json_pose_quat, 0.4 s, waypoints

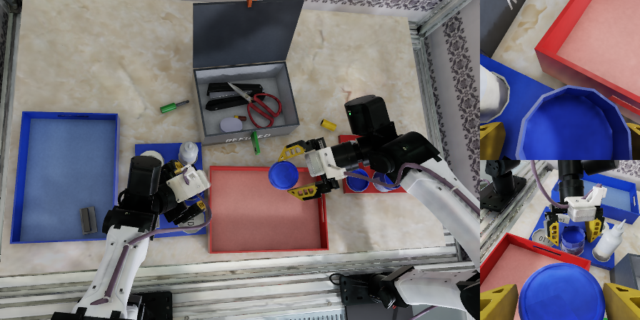R 263 -26 202, -19 87 -45, 95 27 12, 59. L 266 160 39, 33 -62 -71, -88 -47 0, 79. Camera 153 202 860, 20 -19 -96, -5 -98 19
{"right": {"position": [0.263, -0.026, 0.202], "rotation": [0.386, -0.486, -0.698, -0.358], "gripper": 0.059}, "left": {"position": [0.266, 0.160, 0.039], "rotation": [0.196, 0.792, -0.477, 0.325], "gripper": 0.079}}

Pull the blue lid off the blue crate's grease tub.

{"right": {"gripper": 0.019}, "left": {"position": [0.264, 0.159, 0.039], "rotation": [0.197, 0.792, -0.478, 0.325], "gripper": 0.075}}
